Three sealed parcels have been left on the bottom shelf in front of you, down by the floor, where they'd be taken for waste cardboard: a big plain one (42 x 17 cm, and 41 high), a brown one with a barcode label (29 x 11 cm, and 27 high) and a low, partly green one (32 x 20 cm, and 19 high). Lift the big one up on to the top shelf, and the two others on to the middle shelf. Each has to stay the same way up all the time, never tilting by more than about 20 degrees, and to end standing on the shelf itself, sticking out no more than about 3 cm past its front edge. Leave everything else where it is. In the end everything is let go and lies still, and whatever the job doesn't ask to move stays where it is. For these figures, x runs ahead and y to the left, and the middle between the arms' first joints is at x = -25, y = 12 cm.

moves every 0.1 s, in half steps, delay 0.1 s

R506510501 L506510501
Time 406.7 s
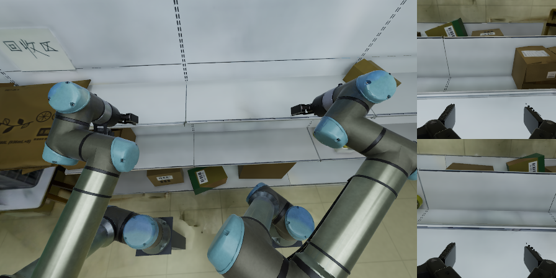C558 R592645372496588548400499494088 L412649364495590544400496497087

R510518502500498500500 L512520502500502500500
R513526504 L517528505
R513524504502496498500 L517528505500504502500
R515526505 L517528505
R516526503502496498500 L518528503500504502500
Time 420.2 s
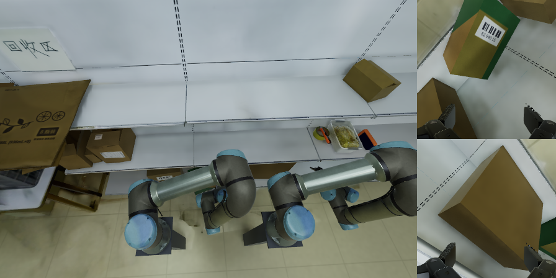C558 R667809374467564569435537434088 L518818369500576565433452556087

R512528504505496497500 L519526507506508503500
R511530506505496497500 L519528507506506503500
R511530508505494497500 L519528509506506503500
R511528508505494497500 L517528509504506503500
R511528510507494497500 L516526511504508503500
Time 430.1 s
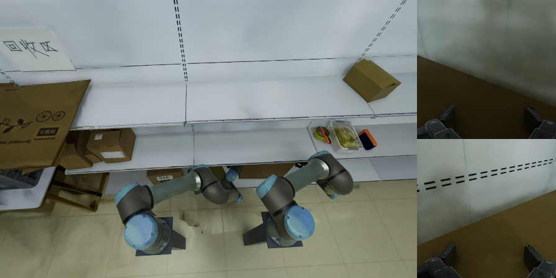C558 R678862435447547570501583445088 L568862432539550578498416555087

R495496503 L506500499
R494498501 L508500499
R494498501 L508500499
R496496501 L508500499
R496496501 L506500499
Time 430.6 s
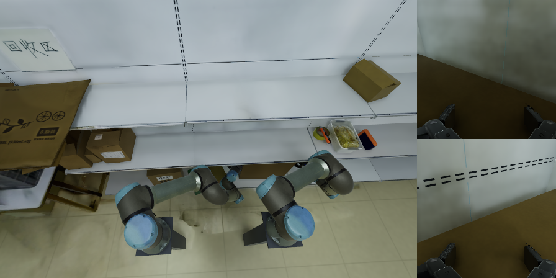C558 R677863435447547570501583445088 L569862432538550578498416555087

R496496501 L507500497
R495496503 L509498497
R493496503 L509498497
R493498503 L511498498
R491498503 L511498498
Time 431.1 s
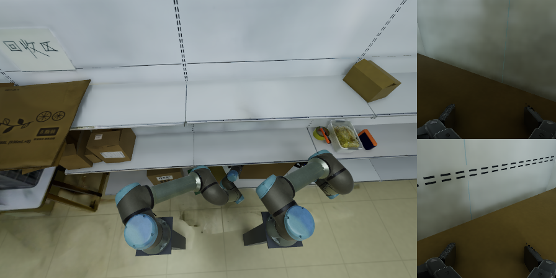C558 R676862435447547570501583445088 L570862432538550578498416554088

R491498503 L511498498
R492498501 L511498498
R492500501 L511498496
R492500501 L511498496
R492502501 L511498496
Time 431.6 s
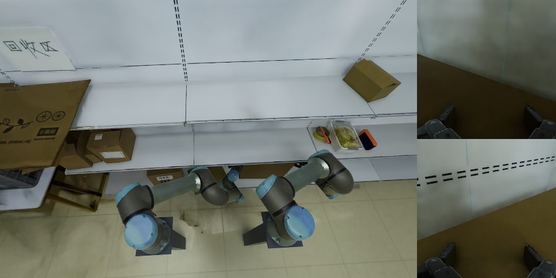C558 R676862435447547571501584445088 L570862433538550578498416554088

R492502501 L511498496
R492502501 L511496496
R492502501 L511496494
R492502501 L511496494
R492502501 L511496496
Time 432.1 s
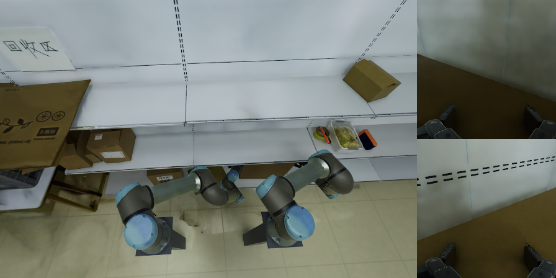C558 R676862435447547571501584445088 L570863432538550578498416554088

R492502501 L511494496
R492502501 L511494498
R492502501 L511494496
R492502501 L511494498
R492502501 L511494498
R492502501 L511494498
R492490499 L511482496
R492478497 L509470493500504498500
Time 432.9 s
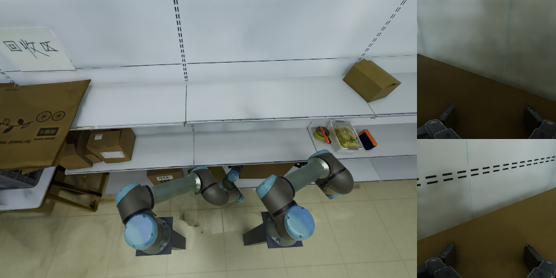C558 R676862435447547571501584445088 L570863432538550578499416555088

R493470491 L510462489
R496470487 L514458486
R495474481 L513462482
R495474479498498502500 L514464478
R495480479 L512468478501502496500
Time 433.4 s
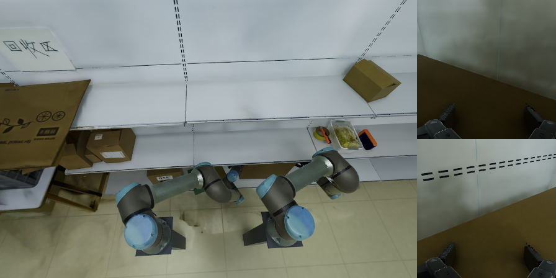C558 R675855431447547570501583445088 L570856428539550577499416555088

R495484479 L511472480
R496492487 L512478486
R497496495 L513486494
R496500501 L512488498
R496500501 L512488500
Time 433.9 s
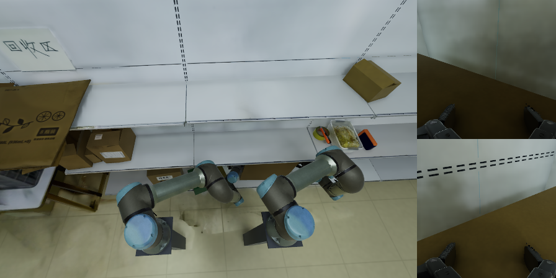C558 R676853429446547570501583444088 L570854426539550577499416555088

R494502499 L511490498
R494502499 L512490500
R494500499 L512490500
R494500501 L512490500
R494502501 L510490500
R496502501 L510490500
R494502501 L510490500
R494502499 L510490500
R494502499 L510490500
R494502499 L510490500
R494496489 L510486487500502498500
R491492478 L510480477501504496500
R493486470 L511476469
R495488469 L513476470
R495488469500498500500 L513478468
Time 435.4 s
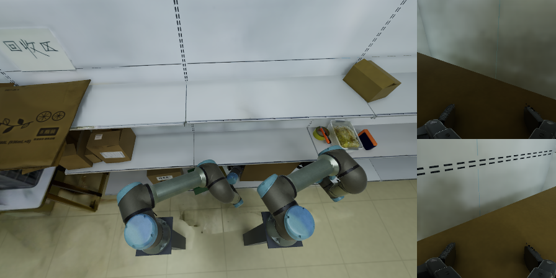C558 R675851425446547570501583444088 L570853422541550577499416555088

R495490469 L511478467501504496500
R495490469 L511478467
R495492467 L511480467
R495492467500498502500 L511482467503502496500
R495494469 L511482467
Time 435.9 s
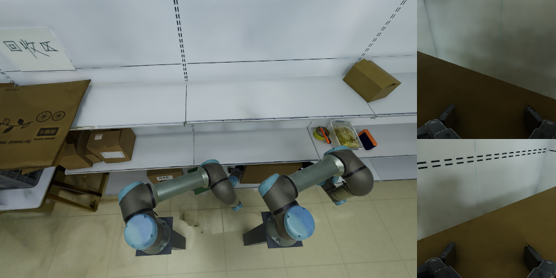C558 R675849417446547570502583445088 L570850414542549576499416554088

R493494466 L511482467501504496500
R493496466 L510484465
R495494467 L512484465
R495496469 L512486465501504496500
R493496466 L509486467
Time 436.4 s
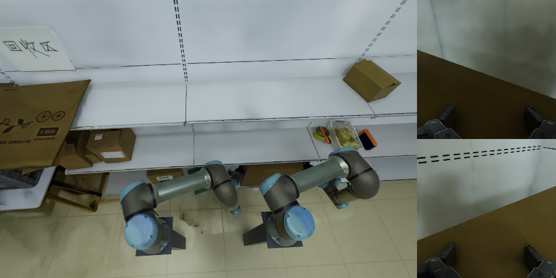C558 R675848410445547569501583445088 L569849407544549575499416555088

R493496466500498502500 L509486467
R495496467 L512486465501502496500
R495496467 L512486465
R493498466 L512486465501504496500
R493498466 L510488465
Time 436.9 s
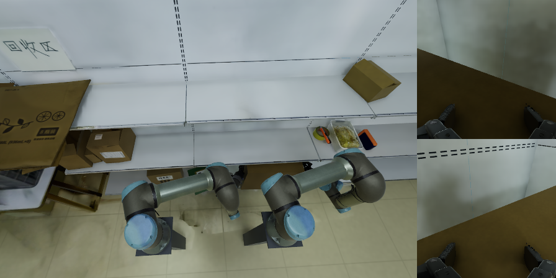C558 R674847402445546569501584445088 L569848399546548575499416555088

R493498466 L509488467
R494498464500498502500 L510488465501502496500
R494498464 L510488465501504496500
R493498466 L512488465501504494500
R493498466 L509488467
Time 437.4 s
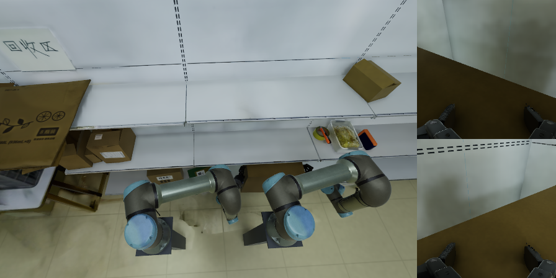C558 R674847395444546569501584445088 L569848392548547574499416554088

R493498466498498502500 L509488467
R491500466 L508490465500504498500
R493498466 L510488465
R493496466 L510488465501504496500
R491496466 L508488465
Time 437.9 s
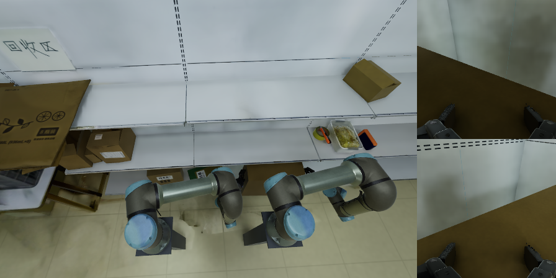C558 R674846387444546568501583445088 L569847384550547573499416554088

R491496466 L508486467501504494500
R489496466 L506488466
R491494466500498502500 L508486467
R489494466 L506488466498504498500
R489494466 L508486467
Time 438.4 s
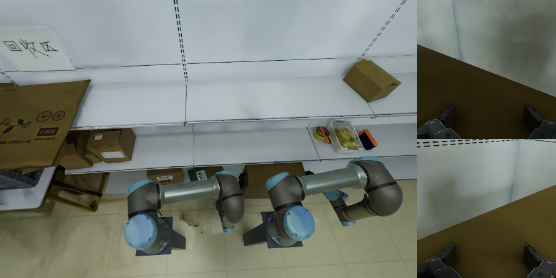C558 R673846381443546568501583445088 L568847378551546572499416554088

R491494466 L507484469499504496500
R491492466 L508484467
R489492468 L505482468501504494500
R489490468500498502500 L505482468501504496500
R489490468 L505482470501504496500
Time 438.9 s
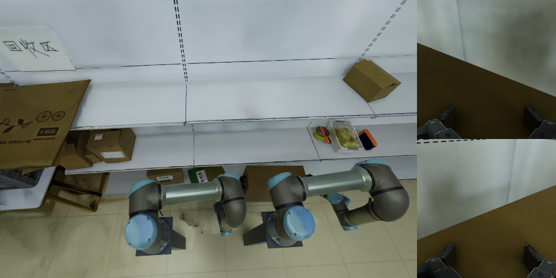C558 R672844374443546568501584445088 L568845371554545571499416554088

R487490467 L503484470500504498500
R489488468 L505482470501504496500
R487488467 L503480470501504496500
R487486469 L503480472501504496500
R487486469499500504500 L502478474501504496500
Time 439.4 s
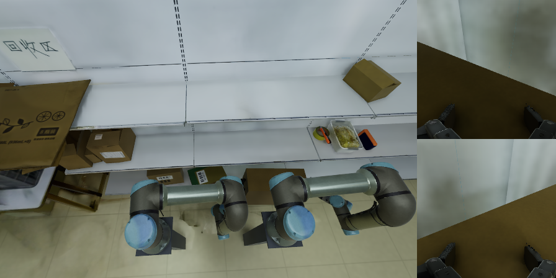C558 R670841366443546568501584445088 L566842365556545570500416554088

R486484471 L502476474499506496500
R486484471 L502474474499506496500
R486482473 L500474476499506496500
R484480473 L500474478
R484478473 L499474482501504496500
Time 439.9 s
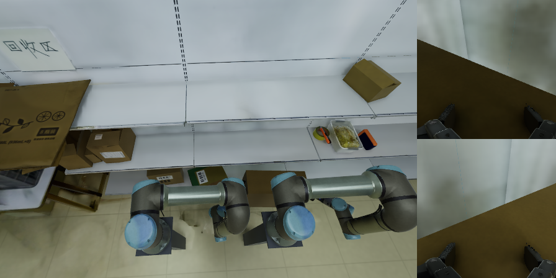C558 R668838360442545568500584445088 L564838360559544567501416554088

R484478475 L499472482501504496500
R484478477 L499470484501506496500
R481476481500500502500 L496468485501506496500
R481474481 L496468487501506496500
R481474483 L495468491501506496500
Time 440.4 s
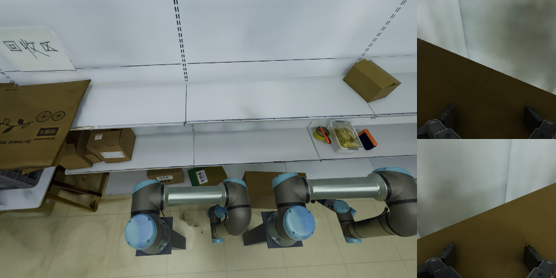C558 R666833356443545569499584445088 L562834357562543566502416554088

R480472485500502502500 L495466493499506496500
R480472487 L495466495499506496500
R480472489 L494464497
R481472491 L494464499500504498500
R481470491 L494464501500504498500
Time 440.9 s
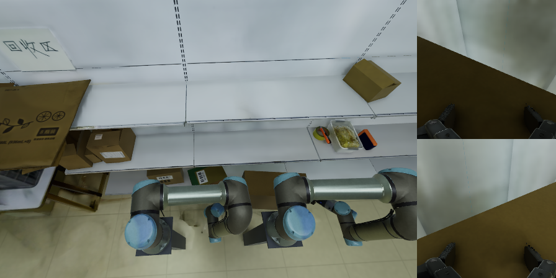C558 R663827353443544569498584445088 L559828356564543563503416554088

R479468492500500502500 L494464501501504496500
R481468493 L494462501501504496500
R481470493 L494462501
R483470495 L496462499498504498500
R483468495500500502500 L496462499499504496500
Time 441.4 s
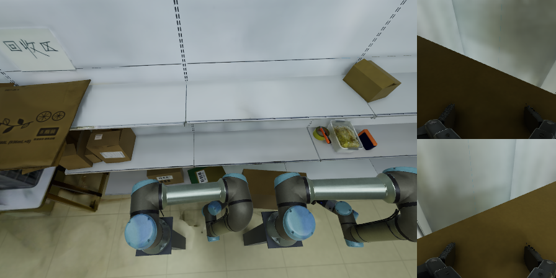C558 R660821351443544570498584445088 L556821357566542562503416554088

R482468497 L496462499499504496500
R483468495 L494462501
R482468497 L494462501500502498500
R482466497 L496460499
R482466499 L496462499501504496500
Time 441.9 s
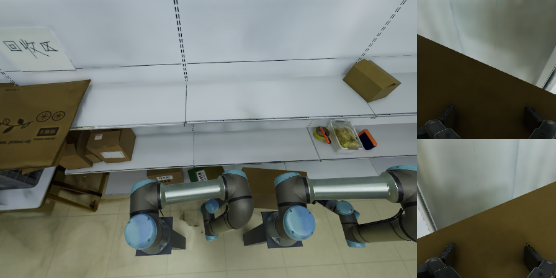C558 R657814351444544570497584445088 L553814357568542560504416554088

R484466497 L496462499
R484468497499498504500 L496462499
R484468499 L496460499
R484468501 L496460499
R484466501 L496462501
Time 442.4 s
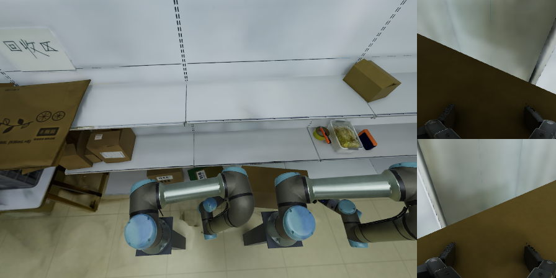C558 R654806351443543570496584445088 L551806357569541559504416554088

R486466502 L496462499
R486466502 L496462499500502498500
R486466502500498502500 L496460499
R485466504 L498460500
R487466504500496502500 L496462499
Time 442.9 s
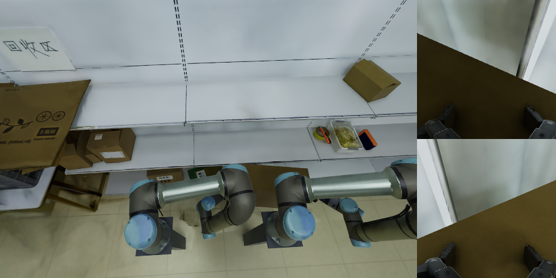C558 R652799351442543569496584445088 L549799357569541559504416554088

R487466504 L496462499
R487466504 L496462499501502496500
R487466504 L496462499
R489474502500498502500 L500472500
R492486501 L502482500
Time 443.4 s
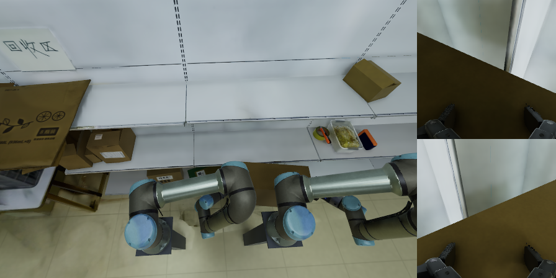C558 R651792352441543569497584445088 L547793357570541558504416554088

R494496501 L504492501
R496500499 L504494499
R496498499 L504494499
R496498499 L504494499
R496498499 L504494499
R496500499 L504494499
R496500499 L504494499
R496498499 L504494499
R496498499 L504494499
R496500499 L504494499
R496500499 L504494499
R496500499 L504494499
R492488501 L502482498
R489476502500498500500 L500470498
R487466504500496500500 L498462498
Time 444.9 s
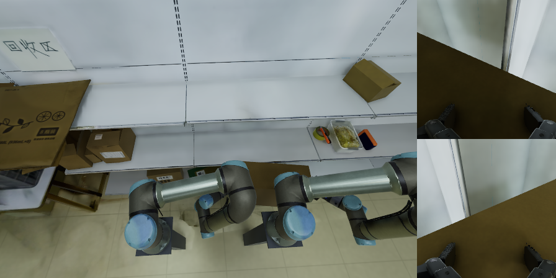C558 R650790352441543568497584445088 L547790357570541559504416554088

R487466506 L498462500498498498500
R487466506 L496462499
R487466506500496502500 L496462499
R489466506 L498462498
R489466506 L500462498
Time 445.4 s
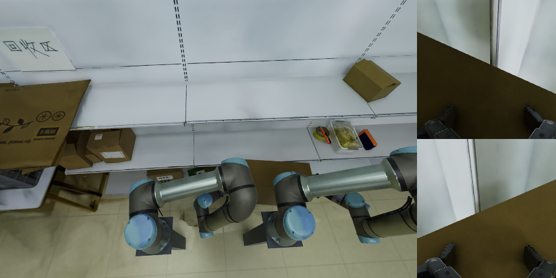C558 R648782353439542567498584445088 L545783357570541559503416555088

R489466506498496502500 L498462498501500496500
R489466506 L498462498
R487466506 L498462500
R489466506500498500500 L498460498
R489466506 L498462500500498498500
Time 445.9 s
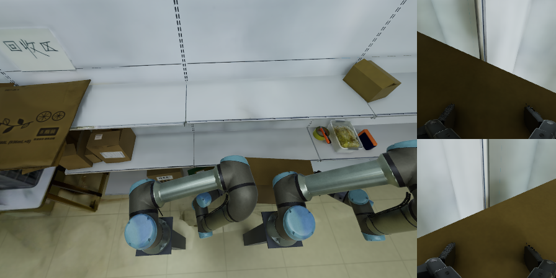C558 R647776355438543566499583444088 L544776357570540559502416554088

R489466506500496502500 L498462498
R489468506 L498462498
R489466506500496502500 L498464498
R489468506 L498462498
R489466506500496502500 L498464498500498498500
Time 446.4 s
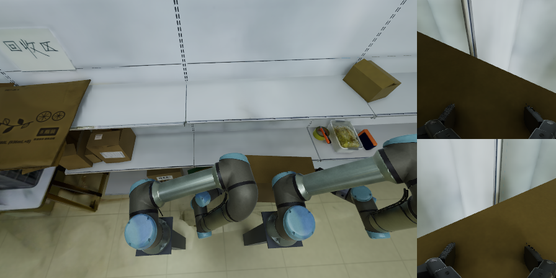C558 R646769356437542565499583445088 L543769357569540560501416554088

R489466506 L498462498
R491466505 L498464498
R491466505500496500500 L498462498
R489466504 L498462498
R489466506 L498462500
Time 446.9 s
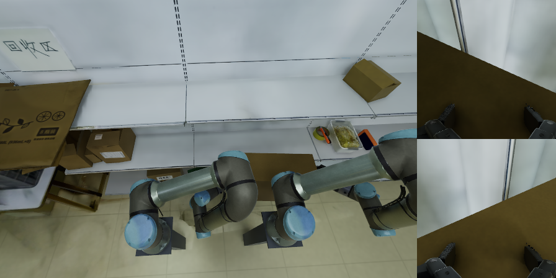C558 R645761357435542563500583445088 L541762357569539561500416554088

R489468504 L498462500
R489466504500496502500 L498464500500498498500
R489466504 L498464498
R491466505 L498462498
R491468505 L498462498
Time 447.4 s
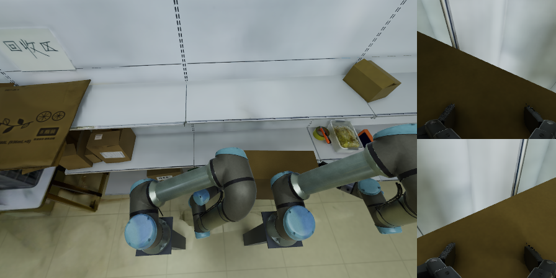C558 R643753358434542562501583445088 L540754357568539562499416554088

R491466505500498502500 L498462498
R489466504 L498464498
R489466504 L498462498
R491466503500496500500 L498462500500498498500
R491466503 L498462500
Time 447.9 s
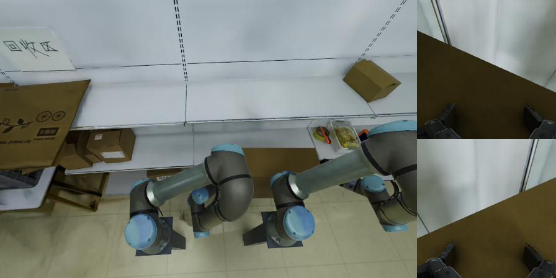C558 R642747359433541562501583445088 L539747357568539562499416554088

R491466503 L498464498
R491466503 L498462498
R491466503500498502500 L498462498
R491466503 L500462498
R491466503 L498464498
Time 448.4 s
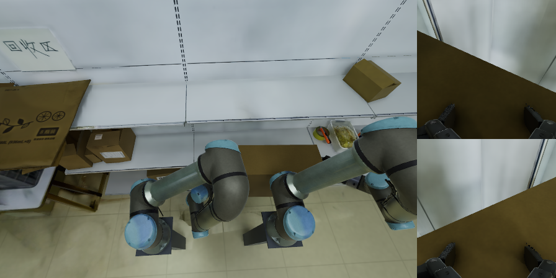C558 R641739360432541561501584445088 L538739357568539562499416554088

R491466503500496500500 L498464500500498500500
R491466503 L498462500
R493466503 L500462498
R493466503 L498462498
R493466503 L500462498
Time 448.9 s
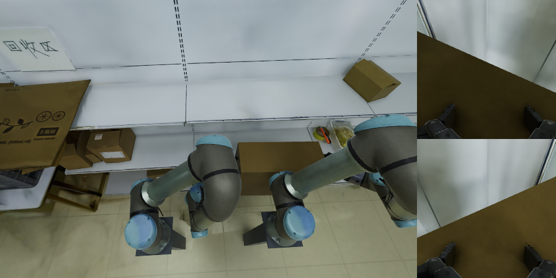C558 R640732361431541560502584445088 L537732357567539563499416554088

R491466503498498502500 L498462498
R492466501 L498464498
R492466501 L498464498
R494466501 L500464500
R494466501500498500500 L498462500498498498500
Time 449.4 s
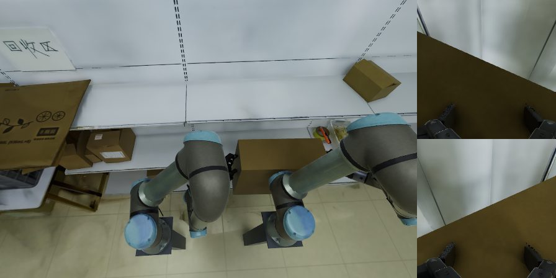C558 R640724361431541559502583445088 L537724357567539563499416554088

R494466501 L498462500
R492466501 L498462498
R494466501500496502500 L500462498
R492466501 L498462498
R494466501 L498462498
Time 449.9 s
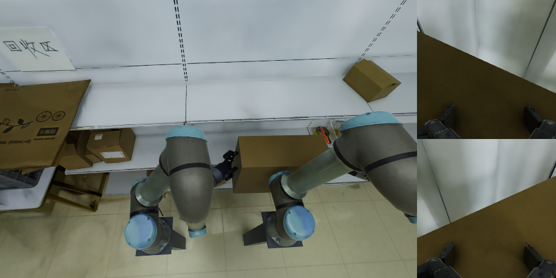C558 R639716361429540558502583445088 L536717357566540564498416554088

R492466499 L498464498
R494466501 L500464498
R494466499 L500464498
R494466501 L498462500
R494466499 L498462500
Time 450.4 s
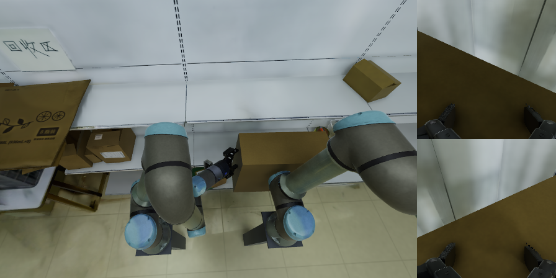C558 R638709362429540558502583445088 L535709357566540564498416554088

R494466499 L498462500
R494466499 L498464498500498500500
R494466499 L498464498
R494466499 L498462498
R492466501500498502500 L498462500
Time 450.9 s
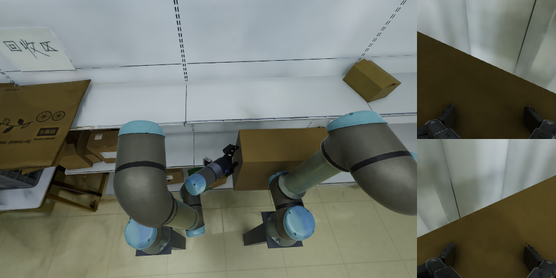C558 R638702361429540558502583445088 L535702357565540564498416554088

R492466501 L498462500
R492466501 L498462500
R492466499 L498462498
R492466499 L498462498
R492466499 L498462498
